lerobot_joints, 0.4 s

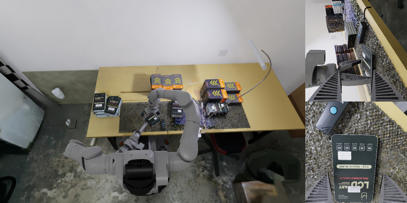R joints 13 -20 -128 -79 -51 46 19, 520 -66 25, 11 9 -99, -60 80 1, 119. L joints 42 52 128 -131 48 69 22, 386 -21 88, 80 -55 -24, -10 28 -96, 73. Camera -170 -43 1379, 53 -3 -85, -5 -100 1
{"right_j1.pos": 13.2, "right_j2.pos": -19.5, "right_j3.pos": -128.4, "right_j4.pos": -79.1, "right_j5.pos": -51.2, "right_j6.pos": 46.0, "right_j7.pos": 18.8, "right_grip.pos": 99, "left_j1.pos": 41.8, "left_j2.pos": 51.8, "left_j3.pos": 127.8, "left_j4.pos": -130.5, "left_j5.pos": 47.8, "left_j6.pos": 68.5, "left_j7.pos": 21.9, "left_grip.pos": 61}

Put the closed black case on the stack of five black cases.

{"right_j1.pos": 12.7, "right_j2.pos": -19.2, "right_j3.pos": -128.5, "right_j4.pos": -78.6, "right_j5.pos": -51.6, "right_j6.pos": 45.7, "right_j7.pos": 18.6, "right_grip.pos": 99, "left_j1.pos": 41.8, "left_j2.pos": 51.8, "left_j3.pos": 127.8, "left_j4.pos": -130.5, "left_j5.pos": 47.8, "left_j6.pos": 68.5, "left_j7.pos": 21.9, "left_grip.pos": 61}
